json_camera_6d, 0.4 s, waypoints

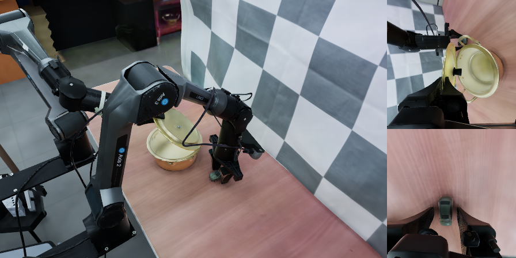R 81 128 800, -10 76 64, 37 62 -69, 50. L -92 -31 748, 89 22 41, -43 72 54, 7. Camera 645, 0 -74 -67
{"right": {"position": [0.081, 0.128, 0.800], "rotation": [0.924, -0.170, 0.343, 0.371, 0.621, -0.690], "gripper": 0.050}, "left": {"position": [-0.092, -0.031, 0.748], "rotation": [0.178, 0.657, -0.732, -0.428, 0.722, 0.544], "gripper": 0.007}}

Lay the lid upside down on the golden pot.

{"right": {"position": [0.081, 0.128, 0.800], "rotation": [0.924, -0.170, 0.343, 0.371, 0.620, -0.692], "gripper": 0.007}, "left": {"position": [-0.097, -0.027, 0.752], "rotation": [0.177, 0.658, -0.732, -0.428, 0.721, 0.544], "gripper": 0.048}}
